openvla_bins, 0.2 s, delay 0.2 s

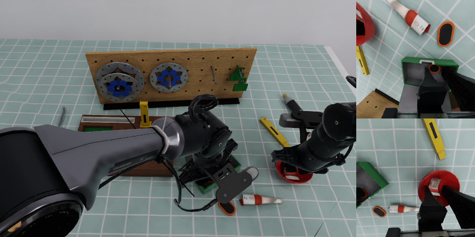R 267 116 584, -4 49 87, 100 6 1, 36. L 72 129 578, 14 51 85, -82 54 -20, 33. Camera 551, 3 -63 -78

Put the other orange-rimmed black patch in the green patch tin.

130 123 123 129 128 126 90 114 125 117 125 123 124 84
